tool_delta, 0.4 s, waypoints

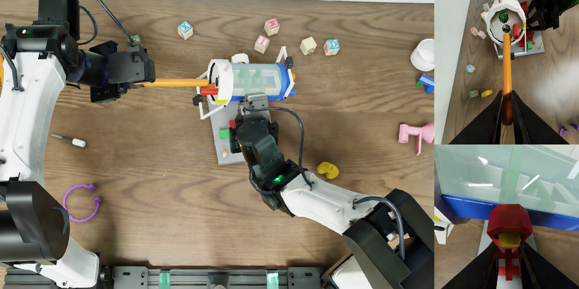R 93 755 327, -12 49 86, 99 -2 15, 27. L -134 648 346, 56 79 24, 8 24 -97, 15. Camera 856, 3 95 32, 100 -4 0

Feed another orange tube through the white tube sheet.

R500500500500500500473 L503501500501501501485
